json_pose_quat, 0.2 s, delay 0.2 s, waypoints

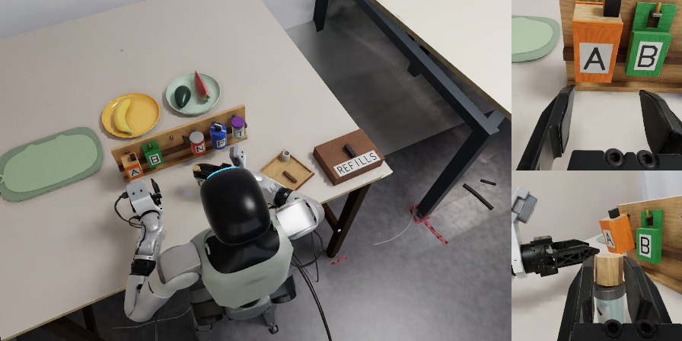R 306 14 128, 45 86 25, 89 -38 -26, 22. L 337 175 99, 98 -2 -20, -2 -100 0, 52. Camera -331 101 1104, 49 -21 -84, -38 -93 1
{"right": {"position": [0.306, 0.014, 0.128], "rotation": [0.498, -0.562, -0.245, -0.613], "gripper": 0.022}, "left": {"position": [0.337, 0.175, 0.099], "rotation": [0.005, 0.774, -0.010, 0.633], "gripper": 0.052}}

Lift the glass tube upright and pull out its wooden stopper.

{"right": {"rotation": [0.498, -0.562, -0.244, -0.613], "gripper": 0.000}, "left": {"position": [0.262, 0.098, 0.089], "rotation": [0.154, 0.759, -0.101, 0.625], "gripper": 0.042}}
